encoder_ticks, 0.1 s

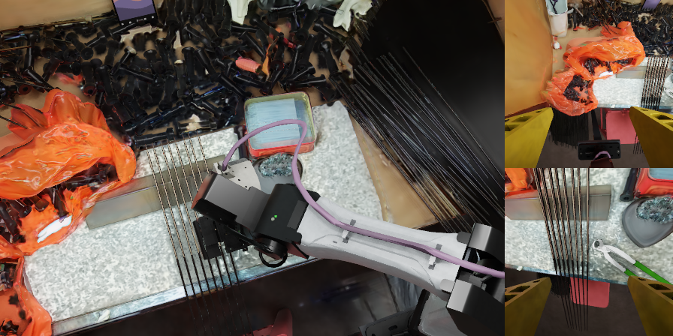R joints 46 91 65 -46 4 46, 248 -54 113, 26 17 -95, 2 -98 -17, 94. L joints 12 77 99 -84 7 11, 276 336 324, 48 -2 -88, -2 -100 1, 94. Camera 51 -7 1048, 29 -10 -95, -34 -94 0
2572,3089,2790,1528,2094,2567,94,2186,2927,3170,1096,2125,2178,94

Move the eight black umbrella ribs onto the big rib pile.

2600,3138,2801,1573,2090,2609,94,2186,2927,3170,1096,2125,2178,94
